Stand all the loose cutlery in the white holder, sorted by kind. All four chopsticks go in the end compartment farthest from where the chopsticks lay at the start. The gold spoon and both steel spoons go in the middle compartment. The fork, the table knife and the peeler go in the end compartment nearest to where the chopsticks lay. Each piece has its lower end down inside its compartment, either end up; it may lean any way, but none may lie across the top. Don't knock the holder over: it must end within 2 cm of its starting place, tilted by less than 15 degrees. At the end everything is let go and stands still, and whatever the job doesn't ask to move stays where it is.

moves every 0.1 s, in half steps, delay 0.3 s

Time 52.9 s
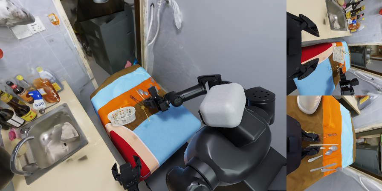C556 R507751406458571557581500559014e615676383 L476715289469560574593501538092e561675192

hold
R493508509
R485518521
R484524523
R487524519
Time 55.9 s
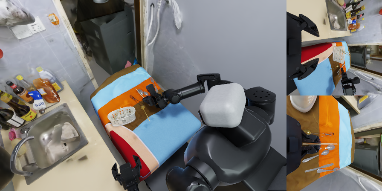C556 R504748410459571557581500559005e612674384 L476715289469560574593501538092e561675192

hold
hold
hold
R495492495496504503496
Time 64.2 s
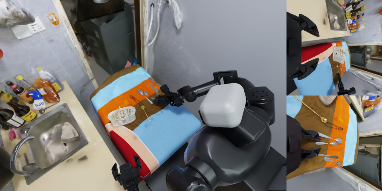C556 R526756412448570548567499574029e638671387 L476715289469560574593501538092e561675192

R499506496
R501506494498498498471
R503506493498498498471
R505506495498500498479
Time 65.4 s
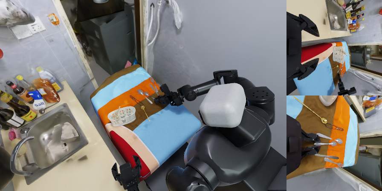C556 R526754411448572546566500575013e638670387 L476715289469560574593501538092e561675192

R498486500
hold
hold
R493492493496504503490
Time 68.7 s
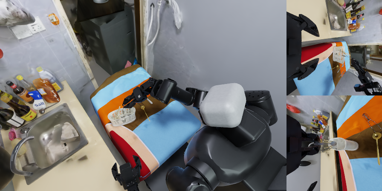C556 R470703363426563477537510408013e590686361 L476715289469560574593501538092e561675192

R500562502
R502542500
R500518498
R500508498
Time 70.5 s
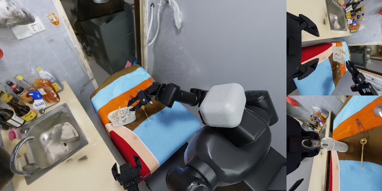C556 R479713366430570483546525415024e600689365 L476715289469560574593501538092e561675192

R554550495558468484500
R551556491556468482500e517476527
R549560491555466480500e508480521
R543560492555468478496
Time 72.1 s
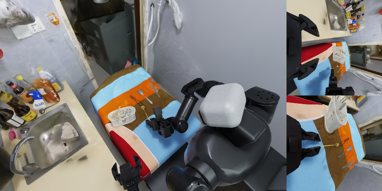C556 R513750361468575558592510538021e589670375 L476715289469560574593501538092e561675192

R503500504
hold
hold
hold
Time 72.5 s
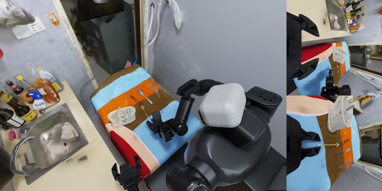C556 R514751361469571563590501543021e581665372 L476715289469560574593501538092e561675192

R497508517
R491518532
R492522534
R494524525
R494520513e518526499
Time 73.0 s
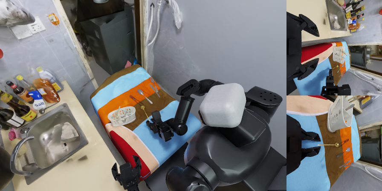C556 R513752363469571563590501543021e581665372 L476715289469560574593501538092e561675192

R496518511e520528499
R499514508
R501510504
R502508502
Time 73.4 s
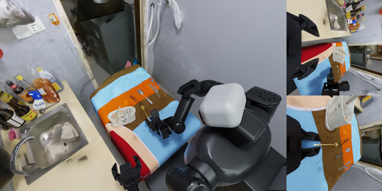C556 R512756367469571564590500544021e583667372 L476715289469560574593501538092e561675192

R504508501
R506508499500502498479e512516500
R508508497500500498479e514518500
R508508497500500498485
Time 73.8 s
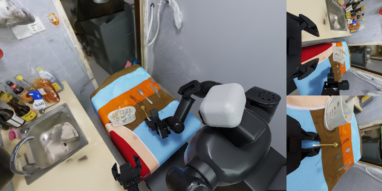C556 R511757368469570564590501543021e585669372 L476715289469560574593501538092e561675192

R508508499500500498495
R508498499499500496495
R506488497497500496495
R504468499e513494516
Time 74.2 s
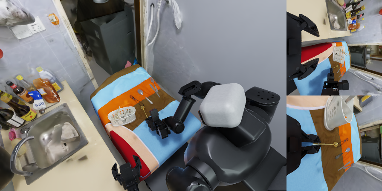C556 R511757369469570564590501543006e586671372 L476715289469560574593501538092e561675192

R500450502e516488520
R498444502
R496442501
R496462503
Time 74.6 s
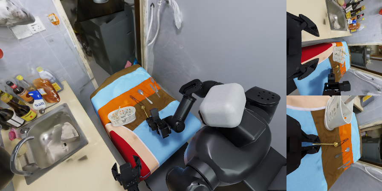C556 R512753368470571564590499543006e587669374 L476715289469560574593501538092e561675192

R496482503
hold
hold
hold
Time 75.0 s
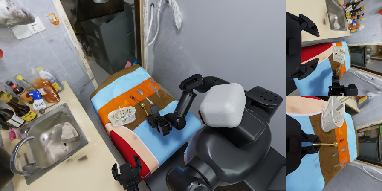C556 R511745368470571563590500543006e585663377 L476715289469560574593501538092e561675192

hold
R497498496496502503495
R492494491490504504495
R486486476475510506495
R480476465465514508495
R476464453455522512495
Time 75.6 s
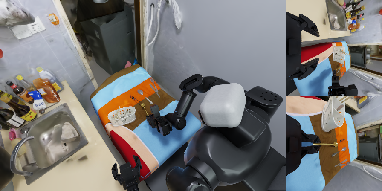C556 R512744368470572563591501542006e586662377 L476715289469560574593501538092e561675192

R475456448450528515495
R470450446448528515495e512500508
R466448447448528515495e507498507
R465438451450530515495
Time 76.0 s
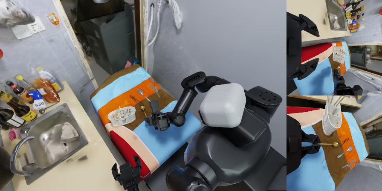C556 R508740360473584546595515528006e588663379 L476715289469560574593501538092e561675192

R465434453450532515495
R465430453449532513495
R463426454449532513495e497506494
R461418460450534515495e493502495
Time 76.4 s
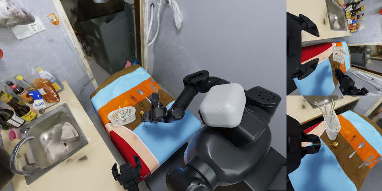C556 R503729350471594519596529499006e590664380 L476715289469560574593501538092e561675192

R458412469452534516495
R453406484452534518495
R448406493452536518495
R441404520455538522495e489514484
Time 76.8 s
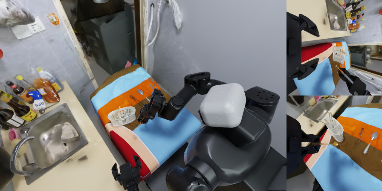C556 R496715342465593493589531466006e590666378 L476715289469560574593501538092e561675192

R437404537457538524495e489516482
R434418566462542527495
R431432579464542529495
R441478579466540524495
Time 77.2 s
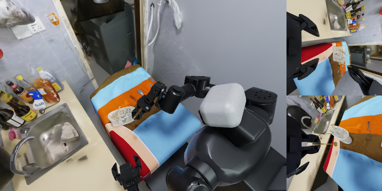C556 R486696342449582476572526436006e588671374 L476715289469560574593501538092e561675192

R446508572465538522495
R461550541474526513495
R471568521483516507495
R485578507492508501495
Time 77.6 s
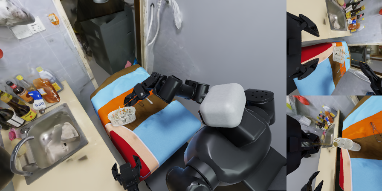C556 R473686357428565476546520414006e587678367 L476715289469560574593501538092e561675192

R493580505497504496495
R494580503
R494580501499502496495
R496580501499502494495
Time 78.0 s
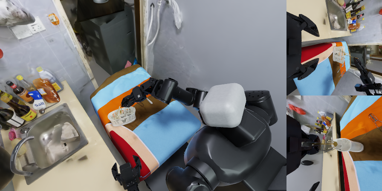C556 R467698361422559478536513408006e590686361 L476715289469560574593501538092e561675192

R496576499
R496556499
R500540498499500496495
R498518498
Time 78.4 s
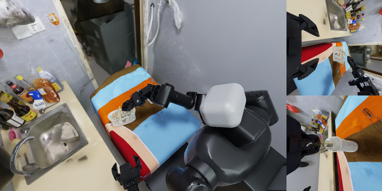C556 R466713362424561479536512407006e592690358 L476715289469560574593501538092e561675192

R498504500
hold
hold
hold
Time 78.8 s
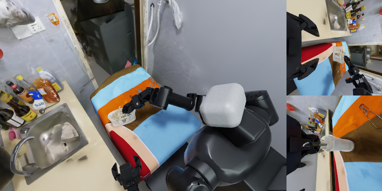C556 R466720362425563478536511407006e593691357 L476715289469560574593501538092e561675192

R498498500500500502514
R498496500500500502513
R507488503502500500511
R513480504502500500505
R527460514513496504500
R537446526522492508500e536506522
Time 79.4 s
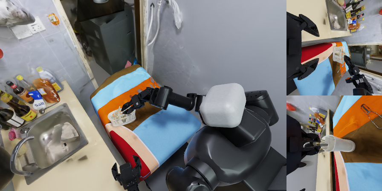C556 R466719362425562478536512408015e593691357 L476715289469560574593501538092e561675192

R542474541540484509500e556508531
R540508546552478509500
R543542549560478504500
R539544548560478504500
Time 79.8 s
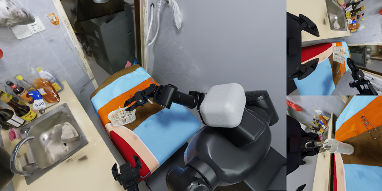C556 R471711366423561483540525412017e598691361 L476715289469560574593501538092e561675192

R538550544559478498521
R541554548560480494521
R542554543561480491516
R543556539561478487507
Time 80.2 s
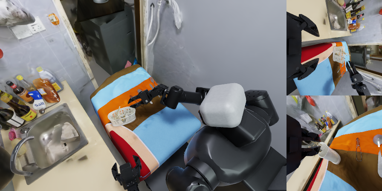C556 R478717375422562496550559437020e612691369 L476715289469560574593501538092e561675192

R547556535558478484495
R547554536557478480493
R553554533557478476494
R554550531554478474500e522486512
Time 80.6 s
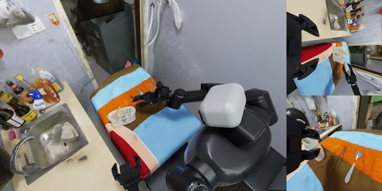C556 R486727384425565513561575475037e621686376 L476715289469560574593501538092e561675192

R560548528552476471500e522488510
R562548528549478467500
R564544529549478465500
R562538528548476463500
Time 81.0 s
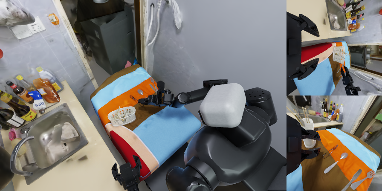C556 R496736390433568528574566516032e625682380 L476715289469560574593501538092e561675192

R564536527546478462500
R563534524542478462500
R552528519535482469500e507494505
R544522519528486475500e506500501
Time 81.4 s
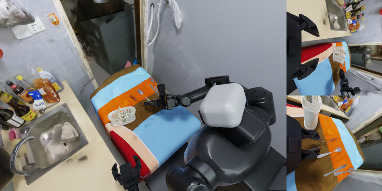C556 R509745396445572543581535547032e628678383 L476715289469560574593501538092e561675192

R530516511517492483500
R522510510510496488500
R509504507505498495500
R503500506
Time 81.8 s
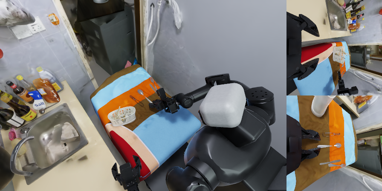C556 R519750399454571553579505561032e629676384 L476715289469560574593501538092e561675192

R503500504
R503500504
R503500504
hold
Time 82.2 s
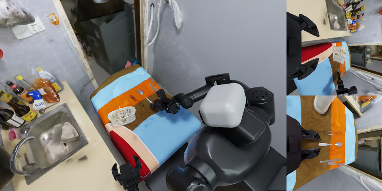C556 R521751400455571555578501563032e629675385 L476715289469560574593501538092e561675192

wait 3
R492510512
R485518519
R483522519
R484522513
R488522510
R490518504
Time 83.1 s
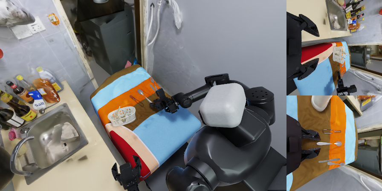C556 R519753403456571555578500562032e627676384 L476715289469560574593501538092e561675192

R494514501
R496510499
R495506497
R497506496
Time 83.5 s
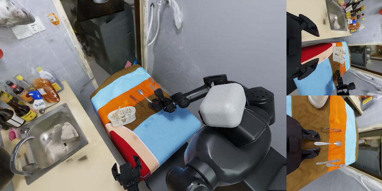C556 R517756405456571555578500562032e625677384 L476715289469560574593501538092e561675192

R499506494500498500468
R501504494500498500468
R503506493498498498477
R503506493498500498485
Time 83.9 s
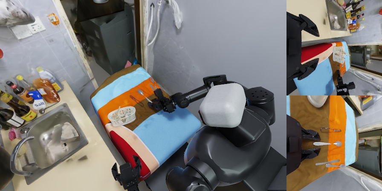C556 R517757406455570556578500562028e624677384 L476715289469560574593501538092e561675192

R501496496498500498485
R501488494498500498485
R501468496
R498450500
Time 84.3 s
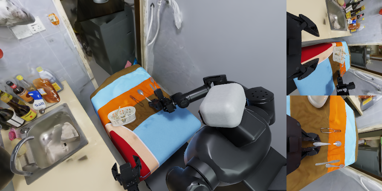C556 R517757406455570555578500563015e625677384 L476715289469560574593501538092e561675192

R495438505e516488507
R494438503e516490507
R496462501
R498486498
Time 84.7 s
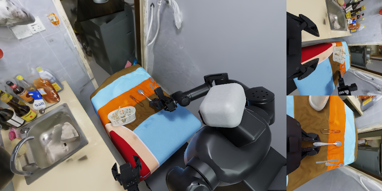C556 R517751405456571555578499563015e626675385 L476715289469560574593501538092e561675192

hold
hold
hold
hold
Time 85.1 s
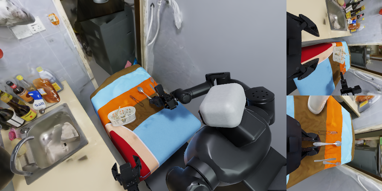C556 R517745405456571555578500563015e627674386 L476715289469560574593501538092e561675192

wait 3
R493492495494502503490
R490484490491506506490
R477462476477512510490
R467448461466518514490
R453428449456522518490
R450418446453526520490
R448412446451528521490e473518486
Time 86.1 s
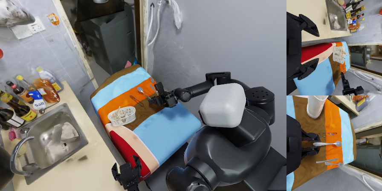C556 R515740401456576549582510557015e627673386 L476715289469560574593501538092e561675192

R450416446449528521490e471522483
R450416448447530521490
R455418451449530519490
R455416451449528519490
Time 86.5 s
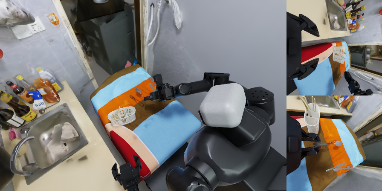C556 R506724391454583530587537532015e622675385 L476715289469560574593501538092e561675192

R457418451449528519490
R459420452448530517490
R459422452448530515490e456498489
R460422454448530515490e454490492
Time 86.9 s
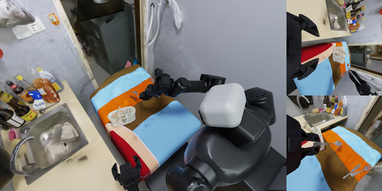C556 R497708381447584509584554496015e614678382 L476715289469560574593501538092e561675192

R461420460452530514490
R460426456449530513490
R462434458449530511490
R461444460447530509490e450492478
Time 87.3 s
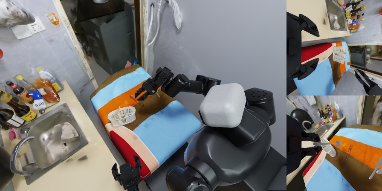C556 R490693373439579492573553457015e605678378 L476715289469560574593501538092e561675192

R459452462447532509490e452490478
R457470473455532508490
R454490471457528508490
R462532478467520506490
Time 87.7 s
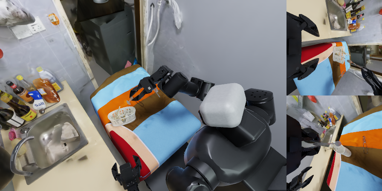C556 R483681365430568479557535425015e595679372 L476715289469560574593501538092e561675192

R469556487478512504490
R483576495488506500490
R489578498
R494584499497502496490
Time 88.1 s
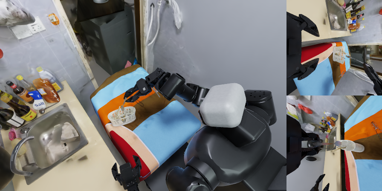C556 R474681361423558475541517410015e588683364 L476715289469560574593501538092e561675192

R493584497
R491582497
R493582495499502496490
R495562497
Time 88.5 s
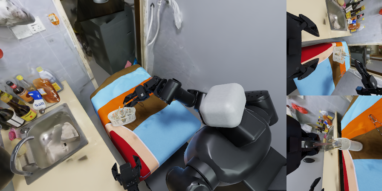C556 R472695361422558475539514409015e592689359 L476715289469560574593501538092e561675192

R497542494
R497520496e507502503
R499510496e505500505
R500504500
